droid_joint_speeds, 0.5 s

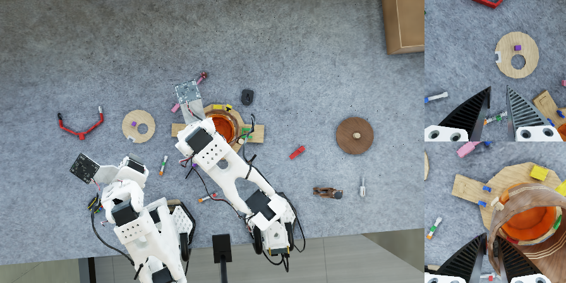R joints -37 12 -22 98 -111, 175 9 97, 3 0 -100, 24 -97 1, 4. L joints -20 -63 50 73 -57, 148 155 101, 48 14 -86, 69 -67 27, 11. Camera 156 -9 696, 1 1 -100, -10 -100 -1

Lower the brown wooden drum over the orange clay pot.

[-0.01, 0.07, 0.17, -0.17, 0.01, 1.00, 0.00, 0.00, 0.00, 0.00, 0.00, 0.91]
